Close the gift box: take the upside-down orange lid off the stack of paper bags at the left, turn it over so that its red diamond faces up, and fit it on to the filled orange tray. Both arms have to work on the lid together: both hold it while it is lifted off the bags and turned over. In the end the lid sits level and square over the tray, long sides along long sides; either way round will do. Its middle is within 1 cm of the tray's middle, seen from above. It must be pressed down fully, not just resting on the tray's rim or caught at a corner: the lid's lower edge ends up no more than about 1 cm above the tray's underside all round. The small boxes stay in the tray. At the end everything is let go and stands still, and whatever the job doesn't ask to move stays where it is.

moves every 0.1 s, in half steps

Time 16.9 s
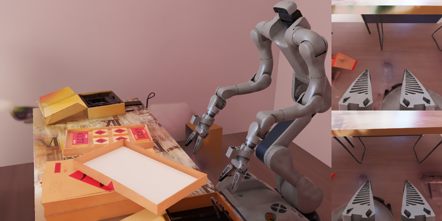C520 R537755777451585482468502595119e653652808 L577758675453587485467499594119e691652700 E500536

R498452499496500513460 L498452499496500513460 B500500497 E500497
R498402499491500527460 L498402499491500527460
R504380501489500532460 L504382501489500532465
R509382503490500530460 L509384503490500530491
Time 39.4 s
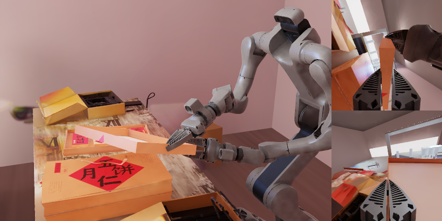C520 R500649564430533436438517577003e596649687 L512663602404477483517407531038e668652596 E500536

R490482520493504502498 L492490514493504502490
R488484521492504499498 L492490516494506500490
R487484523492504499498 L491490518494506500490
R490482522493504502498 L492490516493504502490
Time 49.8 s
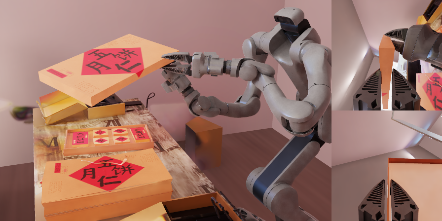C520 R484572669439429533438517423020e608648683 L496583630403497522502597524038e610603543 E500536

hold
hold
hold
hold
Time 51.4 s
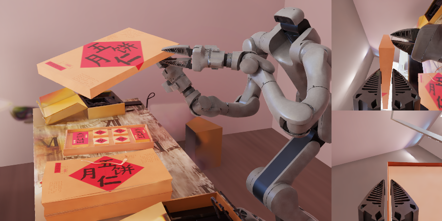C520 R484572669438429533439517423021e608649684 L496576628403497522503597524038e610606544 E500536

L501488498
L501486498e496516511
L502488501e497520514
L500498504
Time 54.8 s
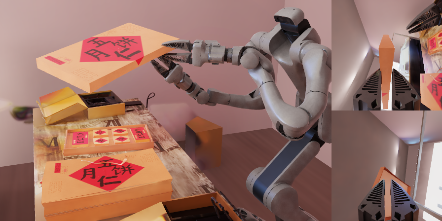C520 R482586685429435475436575485021e627652710 L496570627403497522502597524038e610612548 E500536

R495676554608524458500e578472594
R501686588607528455500e575464591
R511678622602530458500e570458587
R520654643592530462500e562454577
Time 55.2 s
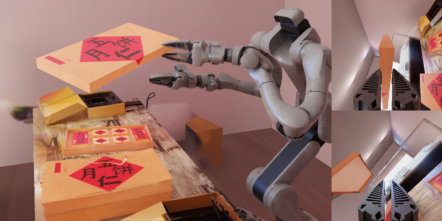C520 R480619703409484462464575555021e641646728 L496570627403497522502597524038e610612548 E500536

R528620652581528467500e552454567
R529586642568526473500e541458554
R528556611552520481500e532466540
R520530570532510489500e520478525
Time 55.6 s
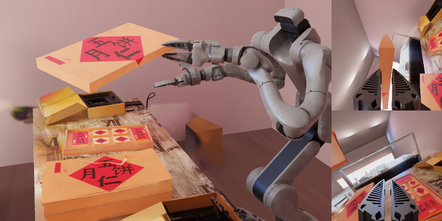C520 R485637732403516481489542590021e649638739 L496570627403497522502597524038e610612548 E500536

R512516530514504492500e508490512
R505510508506502496500
R503506503
R502506505
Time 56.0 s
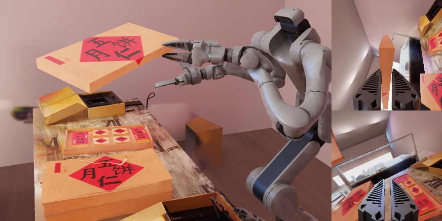C520 R486638734403519482491539592021e650637740 L496570627403497522502597524038e610612548 E500536

R502506505
R503506503
R501504503
hold
B503496500
B504491500
B506487500
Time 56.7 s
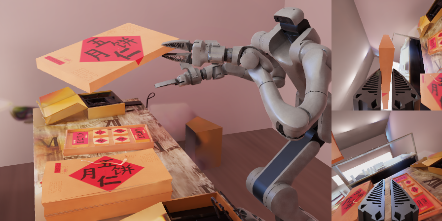C520 R485638735403520483491539592021e650637741 L496570627403497522502597524038e609612548 E500536

B506483499
B507480499
B507479500
B507479500
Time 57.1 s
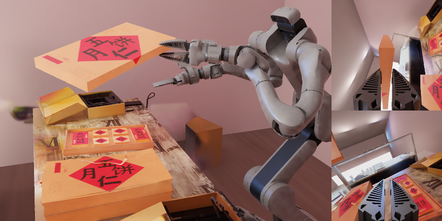C520 R483638739403520483491538592021e647637744 L493570631403497522502597524038e607612552 E500536

B507479500
B507479499
B507479499
B507479500
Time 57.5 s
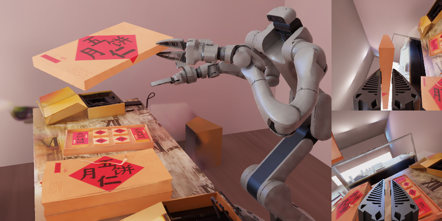C520 R480638743403520483491538592021e644637748 L490570635403497522502597524038e604612556 E500536

B507479500
B507479500
B507479500
B507479499
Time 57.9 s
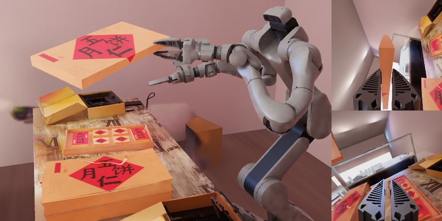C520 R477638746403520483491538592021e641637752 L487570639403497522502597524038e601612560 E500536

B507478499
B507478500
B507478500
B506479499
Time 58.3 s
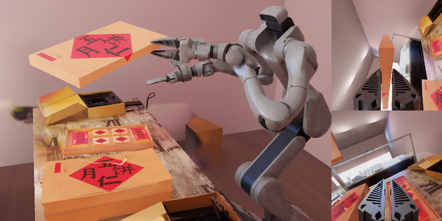C520 R473638751403520483491538592021e638637756 L484570643403497522502597524038e598612564 E500536

B506479499
B506479499
B507479499
B507479499
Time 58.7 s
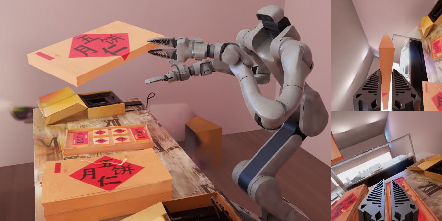C520 R471638755403520483492538592021e635637760 L481570647403497523502597524038e595612568 E500536

B507479500
B507479499
B507479499
B507479499
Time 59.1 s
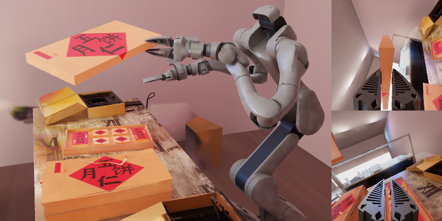C520 R468638758403520483492538592021e632637763 L479570651403497523502597524038e592612571 E500536

B507479499
B507479499
B507479499
B507479499
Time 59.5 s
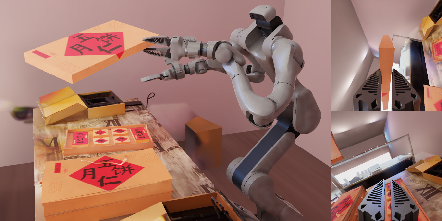C520 R465638763403520483492538592021e629637768 L475570655403497523502597524038e588612576 E500536

B507478499
B507478499
B507478499
B507479499
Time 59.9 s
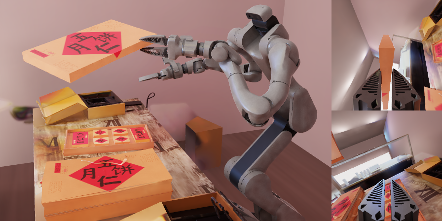C520 R462638767403520483492538592021e626637772 L472570659403497523502597524038e586612579 E500536

B507479499
B507479499
B507479499
B506479499
